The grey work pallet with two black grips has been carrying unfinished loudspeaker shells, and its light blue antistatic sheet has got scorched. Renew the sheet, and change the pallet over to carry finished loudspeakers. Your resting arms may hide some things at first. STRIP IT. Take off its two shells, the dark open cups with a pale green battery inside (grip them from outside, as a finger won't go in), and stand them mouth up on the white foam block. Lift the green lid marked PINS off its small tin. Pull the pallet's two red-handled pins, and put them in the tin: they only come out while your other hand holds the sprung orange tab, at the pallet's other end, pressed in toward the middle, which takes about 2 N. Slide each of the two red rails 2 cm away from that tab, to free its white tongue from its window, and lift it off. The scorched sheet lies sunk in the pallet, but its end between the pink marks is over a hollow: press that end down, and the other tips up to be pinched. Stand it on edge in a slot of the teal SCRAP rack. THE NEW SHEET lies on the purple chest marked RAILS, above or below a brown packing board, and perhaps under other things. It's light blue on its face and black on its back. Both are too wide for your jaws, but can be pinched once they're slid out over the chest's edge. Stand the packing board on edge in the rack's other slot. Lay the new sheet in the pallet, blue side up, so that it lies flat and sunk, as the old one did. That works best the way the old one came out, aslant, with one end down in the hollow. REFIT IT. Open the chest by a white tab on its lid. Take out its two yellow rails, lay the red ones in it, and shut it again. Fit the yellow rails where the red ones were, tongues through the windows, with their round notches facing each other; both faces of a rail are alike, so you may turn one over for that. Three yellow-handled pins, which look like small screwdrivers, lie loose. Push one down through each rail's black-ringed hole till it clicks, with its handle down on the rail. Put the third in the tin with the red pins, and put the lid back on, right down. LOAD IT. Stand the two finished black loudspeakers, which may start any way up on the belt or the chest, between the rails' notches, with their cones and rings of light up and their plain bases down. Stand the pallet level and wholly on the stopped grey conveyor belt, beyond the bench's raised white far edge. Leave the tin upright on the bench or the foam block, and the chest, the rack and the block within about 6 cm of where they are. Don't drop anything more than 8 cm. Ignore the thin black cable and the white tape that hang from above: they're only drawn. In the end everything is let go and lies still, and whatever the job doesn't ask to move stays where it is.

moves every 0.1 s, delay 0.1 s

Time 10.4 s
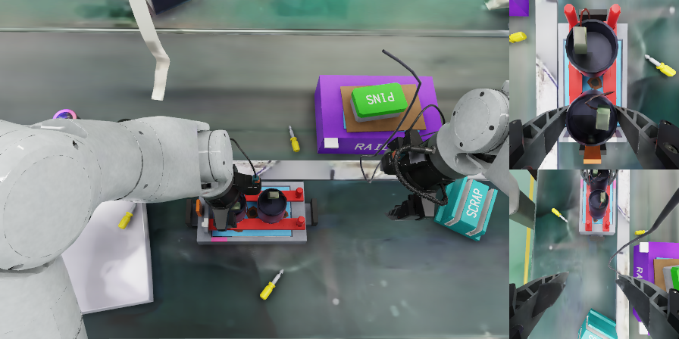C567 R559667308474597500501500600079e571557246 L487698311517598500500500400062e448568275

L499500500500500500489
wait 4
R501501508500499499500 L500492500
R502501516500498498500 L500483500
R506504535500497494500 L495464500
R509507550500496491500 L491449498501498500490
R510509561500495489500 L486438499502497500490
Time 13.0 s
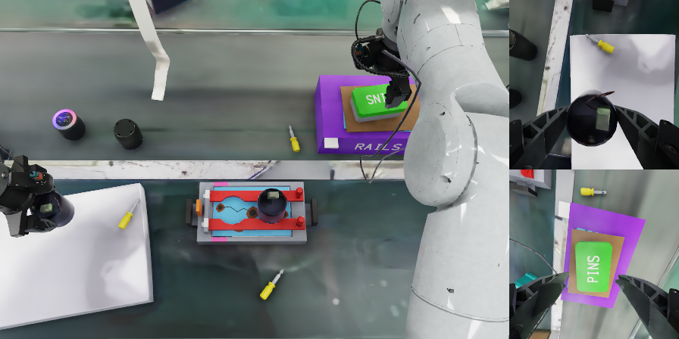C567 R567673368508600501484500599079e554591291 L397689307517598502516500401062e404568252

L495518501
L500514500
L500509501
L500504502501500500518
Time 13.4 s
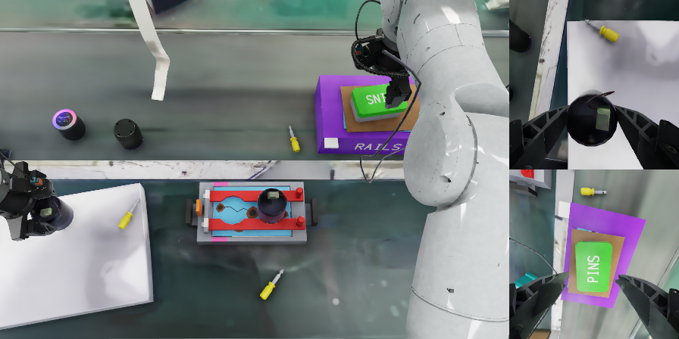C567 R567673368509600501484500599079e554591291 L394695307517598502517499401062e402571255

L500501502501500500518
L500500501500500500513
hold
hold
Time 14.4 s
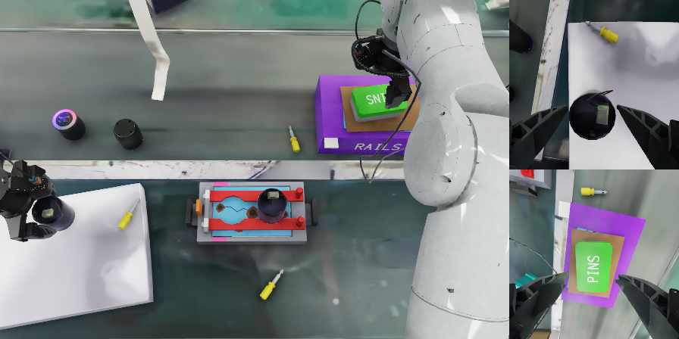C567 R567673368509600501484500599079e554591291 L394692307518598502517499401078e402570254

L493473501
L495481501
L497491500
L498496501
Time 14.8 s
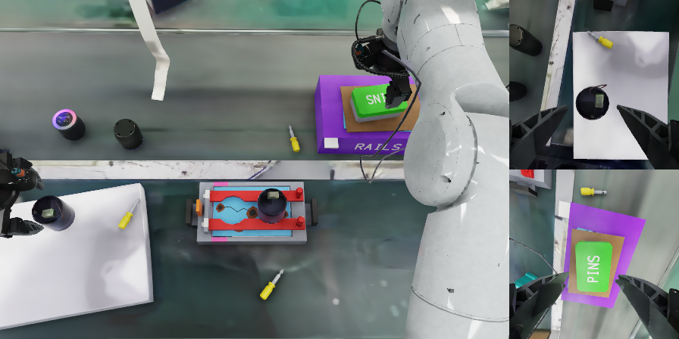C567 R567673368509600501484500599079e554591291 L393684307518598503517500401078e404567250

hold
hold
R500506500
R501512500
R502521500
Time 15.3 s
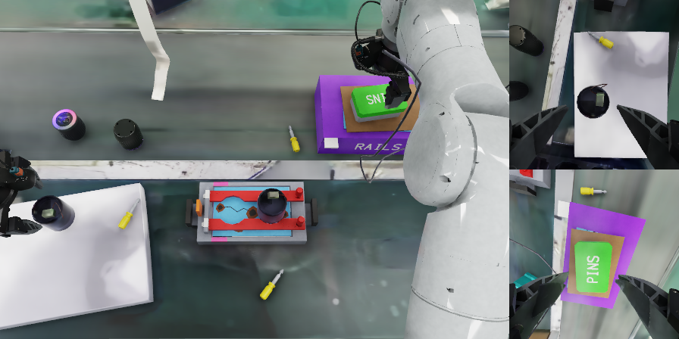C567 R567674368508600501484500599079e554592291 L392683307517598503517500401078e404567249

R503527500
R503524499
R503519498
R502509499500500500476
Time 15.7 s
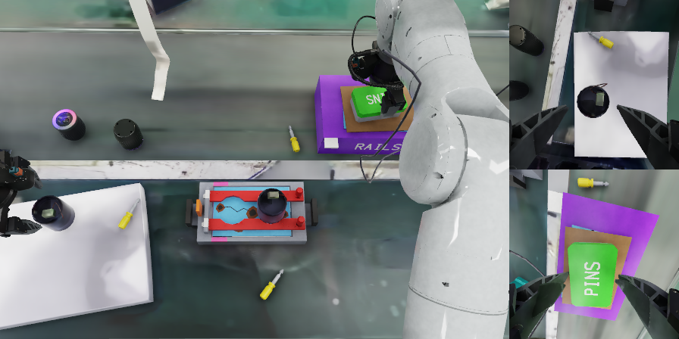C567 R568683368508600501484500599079e555596292 L392683307517598503517500401078e405567249

R501504499500500500476
R501500500501500500486
R500500500500500500488
R500500500500501500488
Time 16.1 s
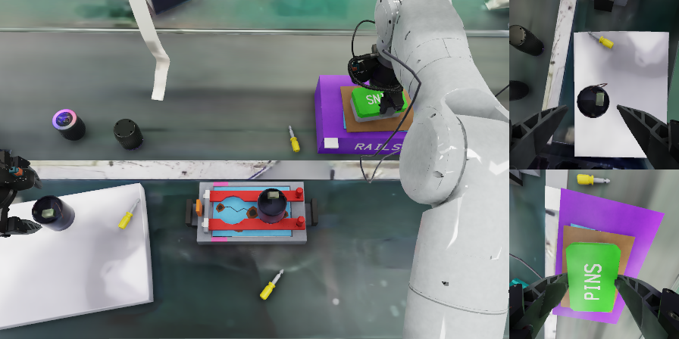C567 R568684368508600501484500599068e555596293 L392683307517598503517500401078e405567249

R500500501500500500488
hold
hold
hold
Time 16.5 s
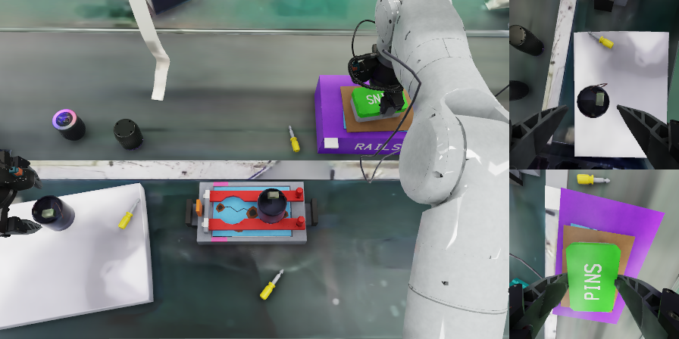C567 R568684368508600501484500599068e555596292 L392683307517598503517500401078e405566249

hold
R500492500 L507499500
R500485500 L515497500
R502474486501503500490 L534493501500502498500
R503469471501506500490 L548490501500503497500
R507470451500508500490 L561488500501504497500
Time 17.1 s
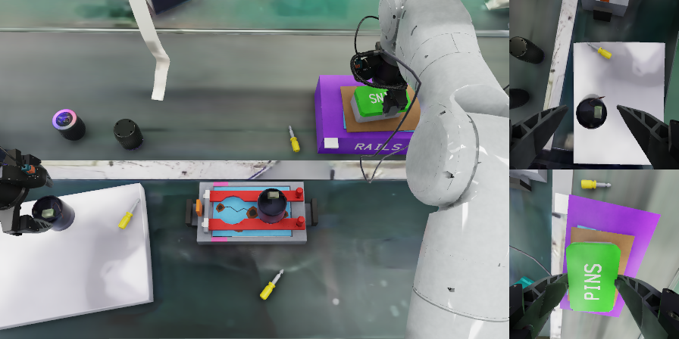C567 R569679364508600501487500599068e556589289 L401681307519598503517499401078e408564249

R509476439500510500490 L567489500501504497500
R510485432500511500490 L569492500500505497500
R509491431501511500490 L569495500500505497500
R508501431500511500490 L569499499500504497500
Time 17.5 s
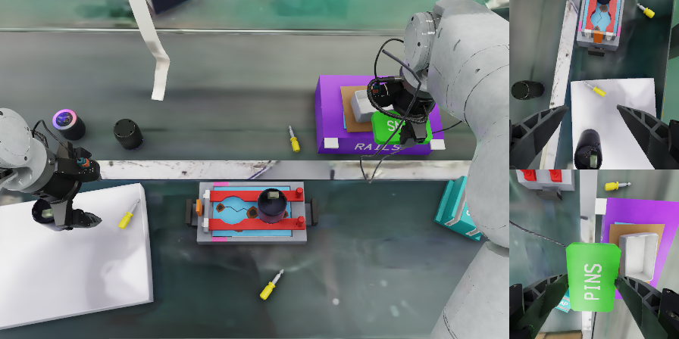C567 R573672341509600500501500600068e558569273 L427677309523597503513500401078e415560248

R508507432500511501490 L570501498500504498500
R507523439500512501490 L569501497500505498500
R506537445500512501490 L569501498500505497500
R504551453499511501490 L569503498499505497500
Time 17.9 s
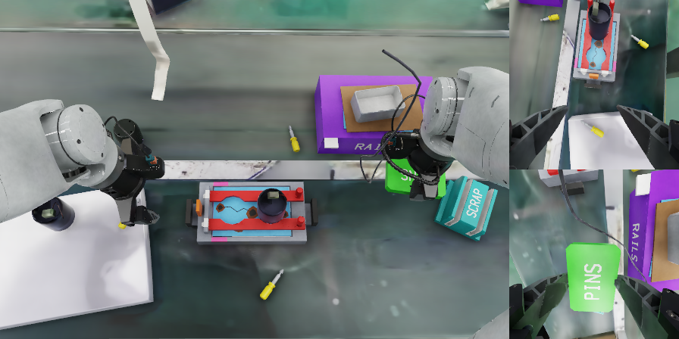C567 R577678316509600500518499598068e562560261 L454676310527596503509500400078e423558253

R503558460498511501490 L569505498499505497500
R502555466497510500490 L568509499500505497500
R502550470498509500490 L568513499500505497500
R501536480499505501490 L562515498500504498500
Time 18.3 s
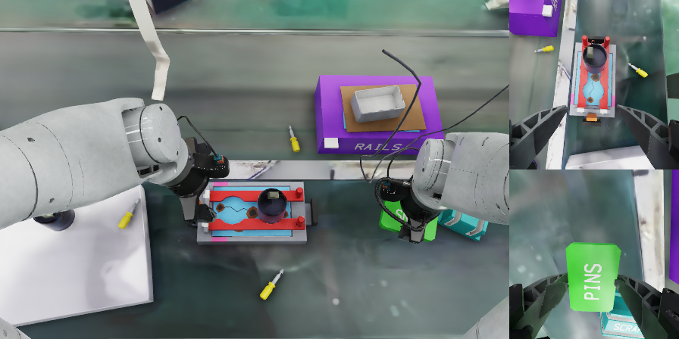C567 R579699303509600499532498595068e567565266 L482679311531595501504500400078e432560262

R500526486498503501490 L556515498500504498500
R499520495 L539511498500503498500
R499519498 L525507498
R499513499 L511503499
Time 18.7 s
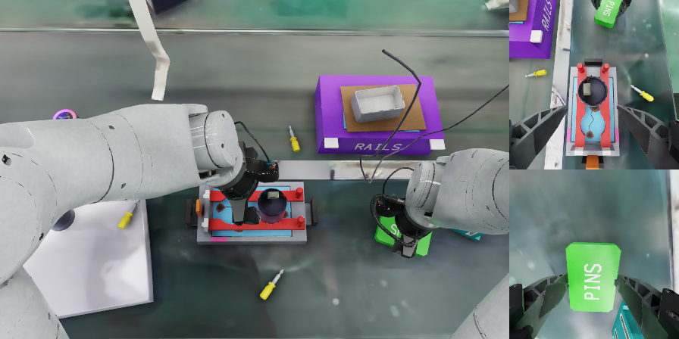C567 R580710298508600497536500593068e570571271 L501683311534594500500500400078e442564270

R499509499 L505502499
R499504501500500500514
R499501501500500500511
R500500501500500500509
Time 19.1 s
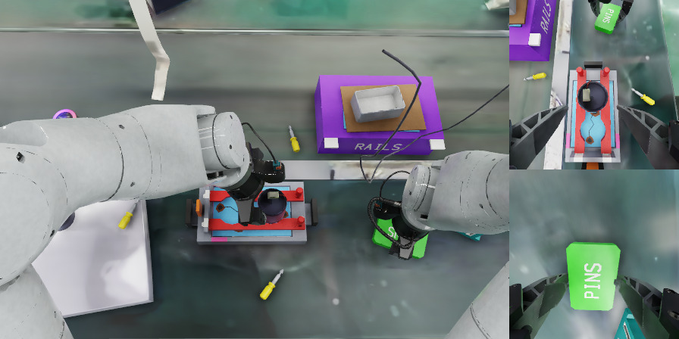C567 R580713298508600497536500593073e571574274 L503684311534594500500500400078e443564271

hold
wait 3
R499490500
R498480500
R498474503
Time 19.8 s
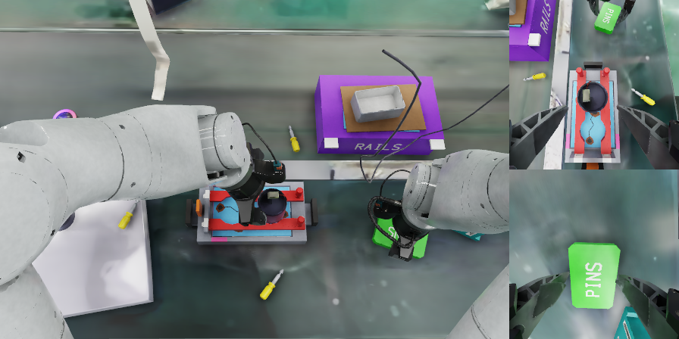C567 R579710298508600496536501593078e571572272 L503684311534594500500500400078e443564271

R499474503
R500484502
R501494501
hold
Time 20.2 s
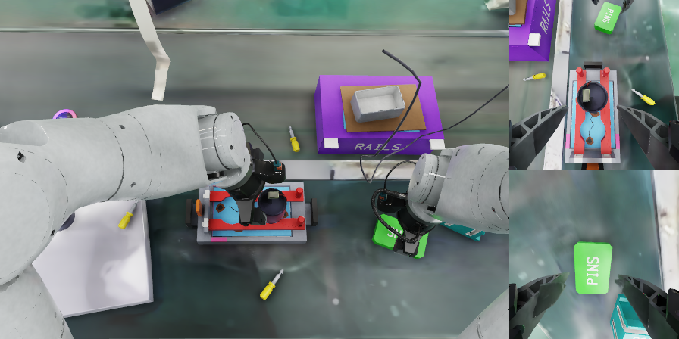C567 R579703298508600497536500593078e569567267 L503684311534594500500500400078e444565271

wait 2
L503508500
L506516500
L509524499
L511529499
